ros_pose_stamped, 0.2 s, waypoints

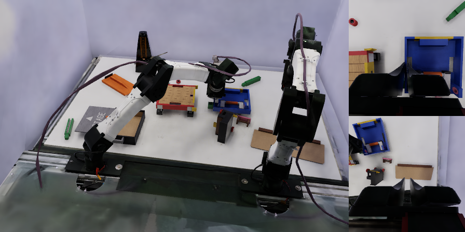R 248 -349 225, 57 -8 -82, -15 -99 -1, 14. L 453 -95 37, 76 2 -65, 2 -100 -1, 6. Camera -714 -79 863, 77 11 -63, 14 -99 0
right_pose: {position: {x: 0.2484, y: -0.3486, z: 0.2252}, orientation: {x: 0.950, y: -0.074, z: 0.303, w: 0.019}}
right_gripper: {position: 0.0142}
left_pose: {position: {x: 0.4534, y: -0.0951, z: 0.0371}, orientation: {x: -0.909, y: -0.005, z: -0.416, w: 0.008}}
left_gripper: {position: 0.0059}

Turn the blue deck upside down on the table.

right_pose: {position: {x: 0.2484, y: -0.3486, z: 0.2252}, orientation: {x: 0.950, y: -0.075, z: 0.302, w: 0.019}}
right_gripper: {position: 0.0143}
left_pose: {position: {x: 0.4535, y: -0.0958, z: 0.0236}, orientation: {x: -0.909, y: -0.008, z: -0.417, w: 0.000}}
left_gripper: {position: 0.0000}
